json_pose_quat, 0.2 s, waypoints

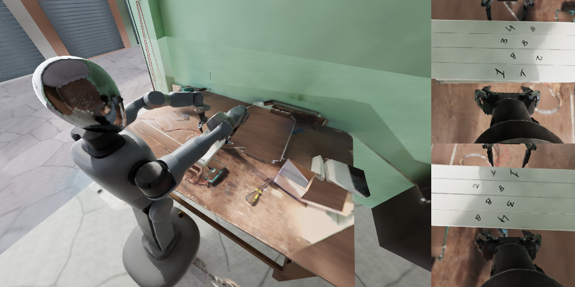R 680 -156 17, 0 21 -98, 100 1 0, 102. L 682 70 16, 0 -21 -98, -100 1 0, 103. Camera -119 -527 874, 59 37 -72, 53 -85 0
{"right": {"position": [0.680, -0.156, 0.017], "rotation": [0.077, -0.700, -0.706, -0.076], "gripper": 0.102}, "left": {"position": [0.682, 0.070, 0.016], "rotation": [0.076, 0.698, -0.708, 0.076], "gripper": 0.103}}

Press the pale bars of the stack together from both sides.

{"right": {"position": [0.681, -0.145, 0.018], "rotation": [0.075, -0.701, -0.705, -0.078], "gripper": 0.103}, "left": {"position": [0.681, 0.056, 0.016], "rotation": [0.078, 0.697, -0.709, 0.076]}}
